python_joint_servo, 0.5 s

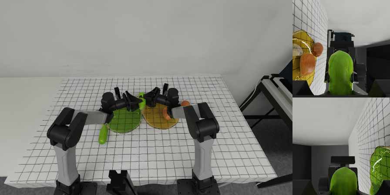R joints 14 120 65 54 -52 90, 433 -28 177, 42 91 -1, -2 0 -100, 35. L joints -22 118 63 53 47 -90, 399 -28 177, 36 -93 -2, 3 -1 100, 34. Camera -94 -44 810, 65 -2 -76, -3 -100 0
right.servo_j([0.243, 2.092, 1.129, 0.949, -0.904, 1.577])
right.gripper.move(0.035)
left.servo_j([-0.382, 2.055, 1.104, 0.917, 0.815, -1.568])
left.gripper.move(0.034)

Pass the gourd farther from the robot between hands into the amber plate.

right.servo_j([0.243, 2.090, 1.124, 0.946, -0.903, 1.580])
right.gripper.move(0.017)
left.servo_j([-0.382, 2.056, 1.109, 0.920, 0.816, -1.567])
left.gripper.move(0.074)
